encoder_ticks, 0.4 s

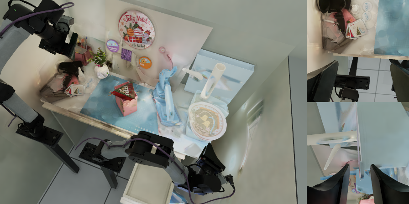R joints -89 129 72 42 -75 80, 176 -619 133, 97 -24 -7, -5 8 -100, 34. L joints -14 86 110 -86 -8 -13, 279 117 318, 49 2 -87, 2 -100 -1, 87. Camera -215 -409 958, 54 10 -84, 33 -94 9
1031,3517,2868,2527,1193,2953,34,1894,3027,3305,1065,1961,1900,87

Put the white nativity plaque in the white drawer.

1042,3518,2854,2602,1193,2978,34,1894,3027,3305,1065,1961,1900,87
